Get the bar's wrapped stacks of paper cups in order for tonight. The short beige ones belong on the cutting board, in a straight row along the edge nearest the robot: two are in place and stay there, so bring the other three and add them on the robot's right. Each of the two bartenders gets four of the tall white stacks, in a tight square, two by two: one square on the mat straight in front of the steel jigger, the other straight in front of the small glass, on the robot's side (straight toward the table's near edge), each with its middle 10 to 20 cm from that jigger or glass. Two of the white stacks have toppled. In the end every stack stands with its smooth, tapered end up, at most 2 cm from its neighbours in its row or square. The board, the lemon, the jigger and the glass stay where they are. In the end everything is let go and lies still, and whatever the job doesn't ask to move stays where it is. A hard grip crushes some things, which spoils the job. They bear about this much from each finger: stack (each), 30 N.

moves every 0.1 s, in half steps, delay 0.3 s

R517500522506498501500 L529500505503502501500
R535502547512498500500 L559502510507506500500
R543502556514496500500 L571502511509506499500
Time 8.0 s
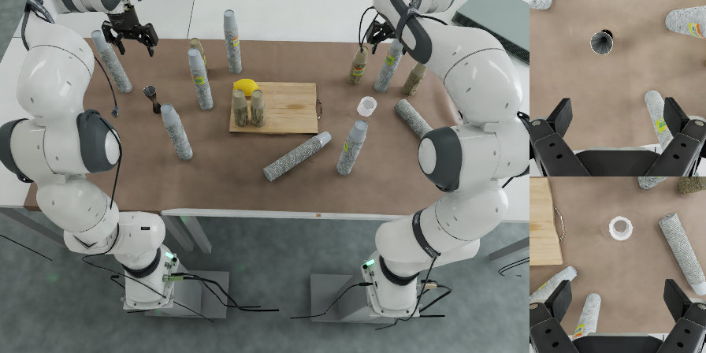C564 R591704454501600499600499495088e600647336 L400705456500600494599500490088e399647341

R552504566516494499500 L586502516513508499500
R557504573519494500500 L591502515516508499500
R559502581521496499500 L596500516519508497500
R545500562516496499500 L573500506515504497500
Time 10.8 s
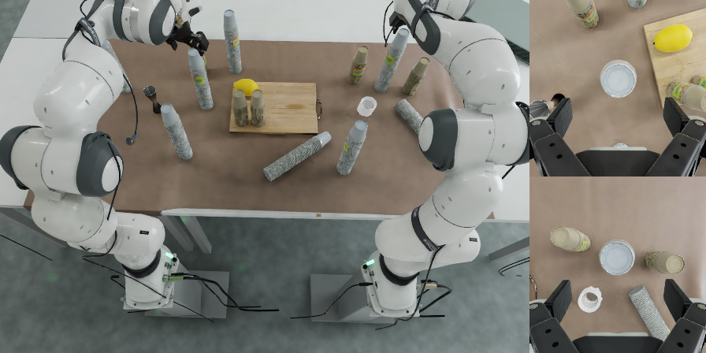C564 R613710484501597526600500498088e604650347 L438710464507597524596500471088e403646332

L500502504
L500500504
L500500504
L502500503
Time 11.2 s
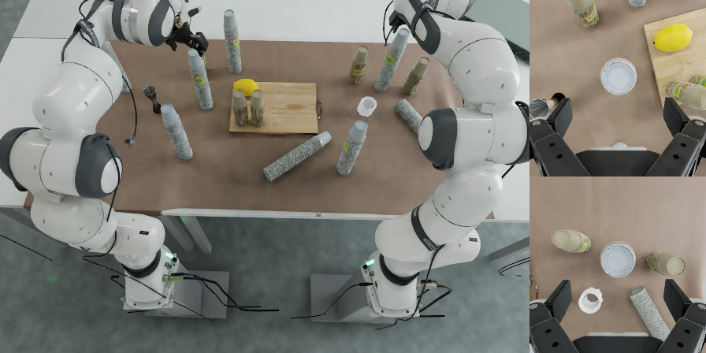C564 R613710485500596526600500498088e604650347 L438710464507597525596500471088e403646331

L502500503
L502500503
L500500504
L500500504
L500500504
L500500504
L500500504
L500500504
L500500504
L500500504
L500500504
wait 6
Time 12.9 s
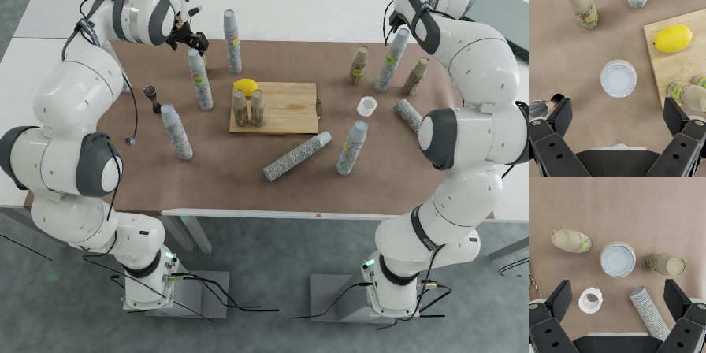C564 R613710485500596526600500498088e604650347 L438710464508597525596500471088e403646332

R500528507499502498495 L502528506500500500495
R501554513499502498495 L503554512500500500495
R500556514499502498495 L503556512501500502495
R499566517 L503566512
R501562516 L503562508
R499558513 L503556505
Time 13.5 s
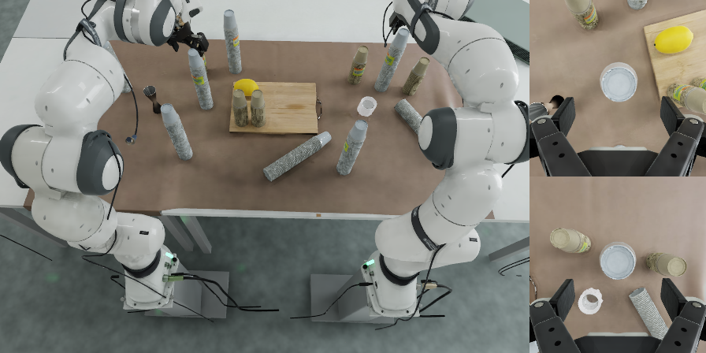C564 R613713485500597526600500498083e604651348 L439713466508597524596499471083e403646333

R499546510 L503544501
R497540507 L502538499
R499532506 L501530497
R498528504 L499528498
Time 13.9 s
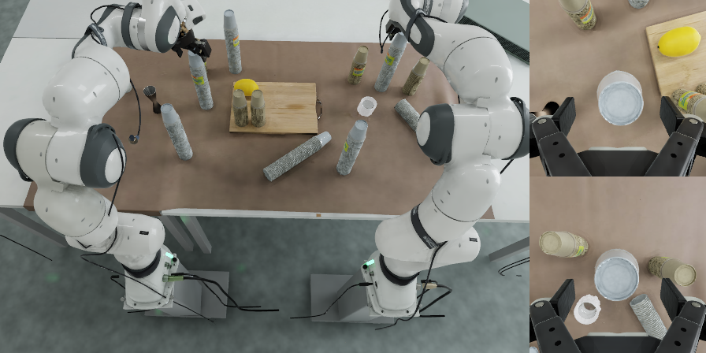C564 R613721488500597525600500498083e604652351 L439721468508597524596499471082e403647337

R498528504 L498526497
R498524504 L498524497
R498524504 L500522496
R498524504 L500522496
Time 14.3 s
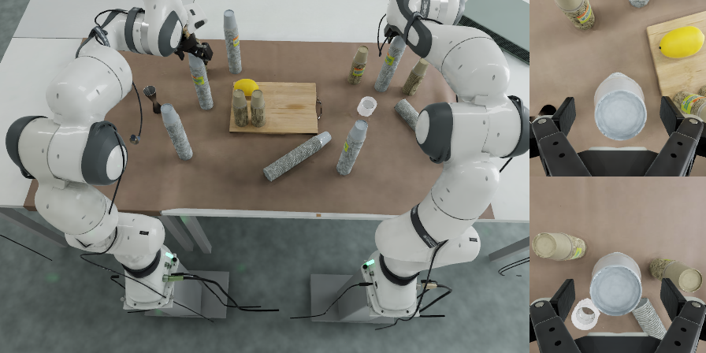C564 R613725489500597525600500498083e604653353 L440725469509597524596499471082e404647338

R497522502 L500520496
R497520502 L498518497
R497516499 L497514495
R497512499 L497510495
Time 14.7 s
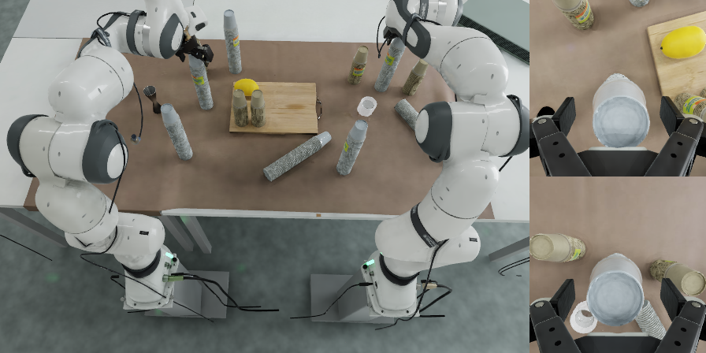C564 R613727489501597525600500498083e604653353 L440727470509597524596498471082e404647339

R497510499 L497508492
R497510499 L497508492
R497510499502502499470 L497508492502500503470
R497508499500502500470 L496506493502500503470
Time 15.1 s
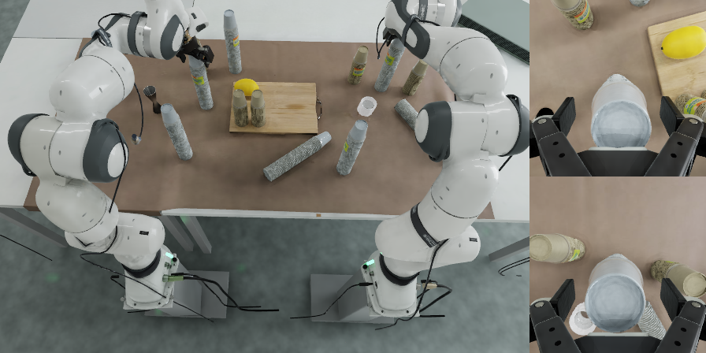C564 R613728490500597525600500498083e604653354 L440728470509597524596498471082e404647340

R499506498500502500470 L496502493502500503470
R499502498500502500486 L494498494501498502487
L496496493
L493496493
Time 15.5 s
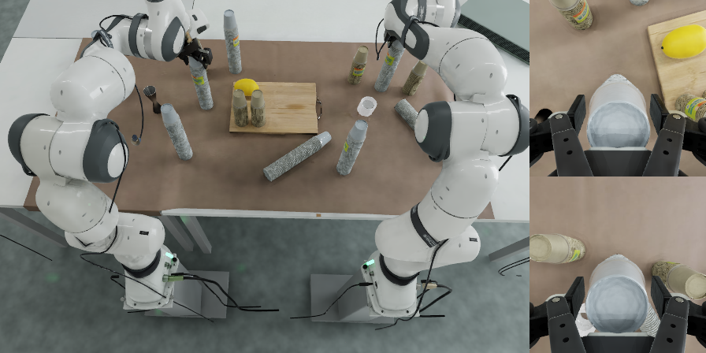C564 R613729490500597526600500498060e604653354 L440730470508597524596499471059e404647340

L493496493
L494496494
L495496496
L496496498
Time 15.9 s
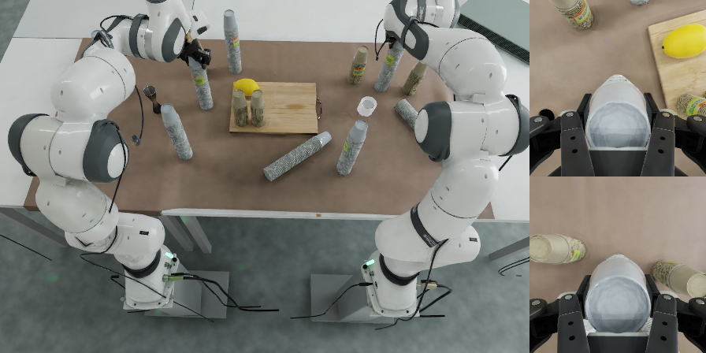C564 R613730490500597526600500497053e604653354 L440730470508597525596500471053e404647339

L498496501
L499496503
hold
hold
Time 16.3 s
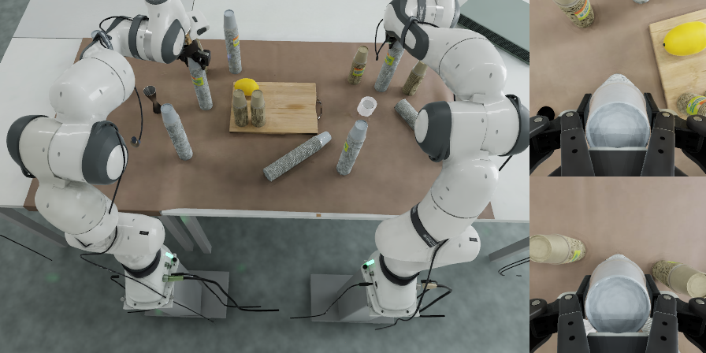C564 R613730490500597526600500497053e604653354 L440730469507597525596500471053e404647338

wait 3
R502498499500500500531 L501484502
R502496499500500500531 L501470502
R502496499500498500530 L501472502
R502498499500500500518 L502468499
L502470499
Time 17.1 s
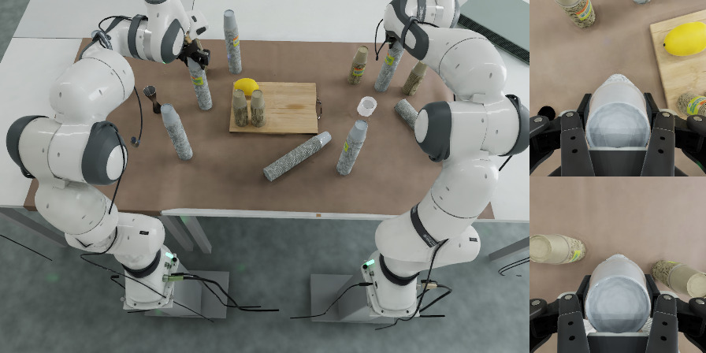C564 R613730490500597526600500497059e604653354 L440729469507597525596500472053e404647338

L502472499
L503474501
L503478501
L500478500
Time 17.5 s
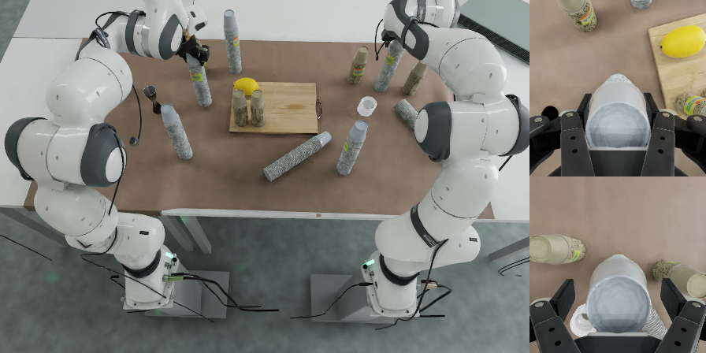C564 R613730490500597526600500497083e604653354 L440725469507596526596500472053e404647337

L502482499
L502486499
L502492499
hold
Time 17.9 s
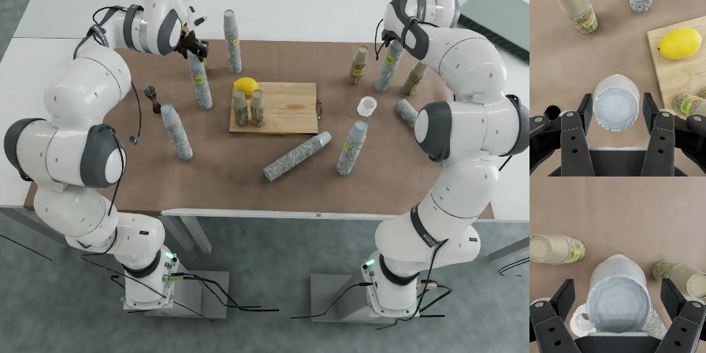C564 R613729490500597526600500497083e604653354 L440721469507596526596500472052e404647336

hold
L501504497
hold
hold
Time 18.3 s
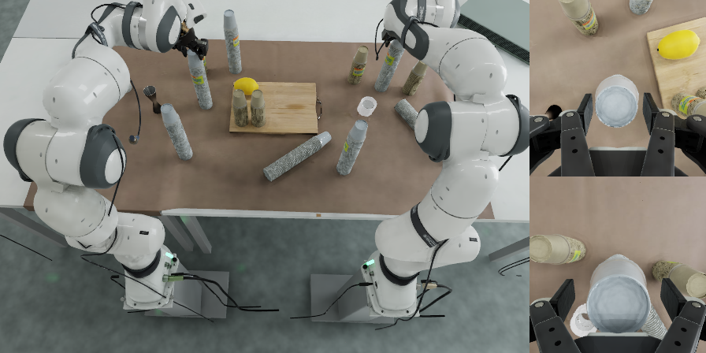C564 R613729490500597526600500497083e604653354 L440719469507596526596500472052e404647336

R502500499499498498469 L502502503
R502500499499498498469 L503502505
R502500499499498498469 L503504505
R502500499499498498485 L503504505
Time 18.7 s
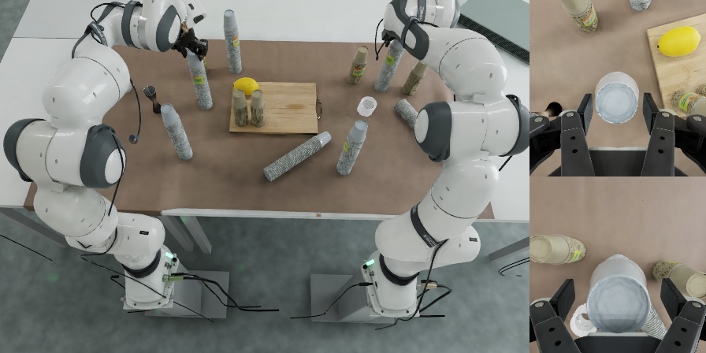C564 R613729490500597526600500497083e604653354 L439719469507597525596500472052e404647336

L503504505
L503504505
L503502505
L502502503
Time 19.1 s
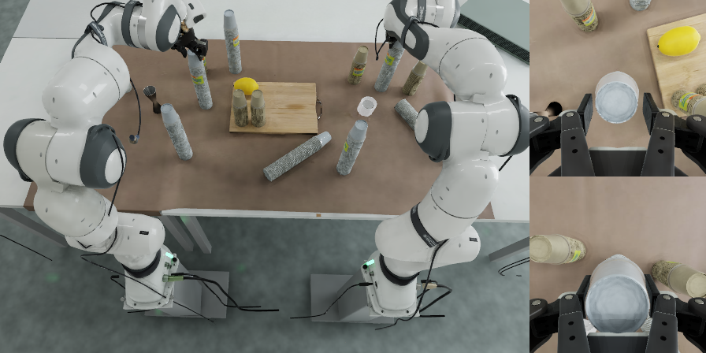C564 R613729490501597526600500497052e604653354 L439719469507597525596500472052e404647336

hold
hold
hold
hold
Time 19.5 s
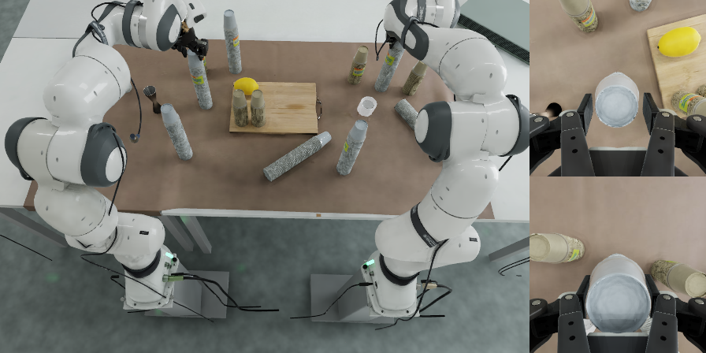C564 R613730489501597525600500497052e604653354 L440719469507597525596500472052e404647337

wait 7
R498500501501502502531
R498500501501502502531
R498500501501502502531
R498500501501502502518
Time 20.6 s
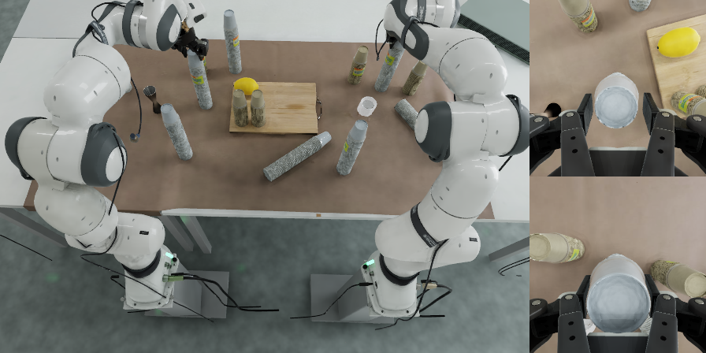C564 R613729489501597525600499498052e604653354 L440719469507597524596500472052e404647337

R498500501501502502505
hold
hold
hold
